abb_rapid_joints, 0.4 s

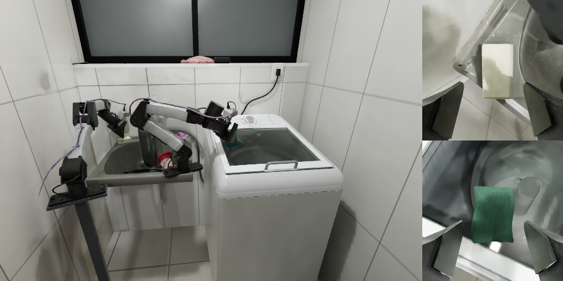R joints -113 39 27 -16 -29 -7, -27 -490 151, 14 -90 -42, -99 -10 -12, 86. L joints -15 148 142 -56 29 53, 548 26 66, 25 -58 -78, -95 -30 -9, 87. Camera -873 43 535, 83 -41 -38, -45 -90 0
T_ROB_R: MoveAbsJ [-113.5,39.4,26.8,-16.0,-29.4,-7.4], vmax, fine, tool0;
T_ROB_R: g_MoveTo 86.3;
T_ROB_L: MoveAbsJ [-14.6,148.3,141.5,-56.4,29.5,52.6], vmax, fine, tool0;
T_ROB_L: g_MoveTo 87.0;

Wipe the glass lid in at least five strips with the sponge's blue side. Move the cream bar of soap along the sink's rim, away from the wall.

T_ROB_R: MoveAbsJ [-109.0,45.0,19.7,-2.7,-24.8,-4.9], vmax, fine, tool0;
T_ROB_R: g_MoveTo 87.0;
T_ROB_L: MoveAbsJ [-15.7,149.4,136.0,-50.7,26.5,51.0], vmax, fine, tool0;
